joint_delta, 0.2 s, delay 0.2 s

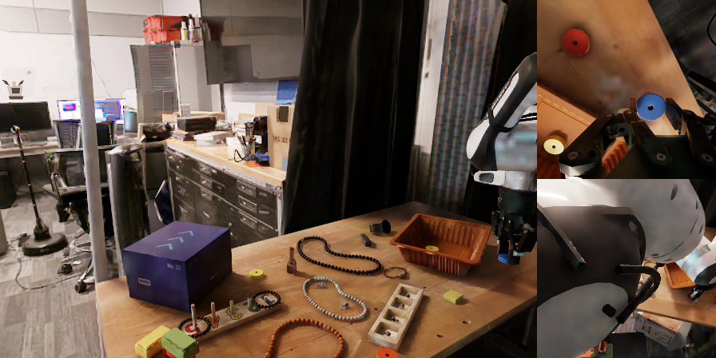R joints -34 12 -23 -129 8 138 -107, 295 -448 69, -1 1 -100, -69 73 1, 36. Camera 128 478 466, 70 -67 -25, -69 -72 -3

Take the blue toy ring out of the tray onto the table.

R498534505481525556481464
